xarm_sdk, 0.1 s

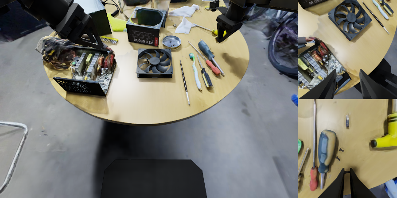R 700 -267 59, 2 2 -100, 56 -83 -1, 10. L 522 169 178, 17 -45 -88, -68 -69 23, 39. Base. Camera 219 25 407, 50 0 -87, 0 -100 0
right.set_servo_cartesian([699.7, -267.3, 59.1, -179.5, -1.5, 34.0])
right.set_gripper_position(83)
left.set_servo_cartesian([522.1, 168.9, 177.7, 165.4, -25.2, -38.3])
left.set_gripper_position(331)
base.move(0.0, 0.0, 0.0)

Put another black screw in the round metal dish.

right.set_servo_cartesian([707.0, -249.2, 57.2, -178.6, -3.9, 32.6])
right.set_gripper_position(0)
left.set_servo_cartesian([522.2, 168.8, 177.7, 165.4, -25.2, -38.3])
left.set_gripper_position(343)
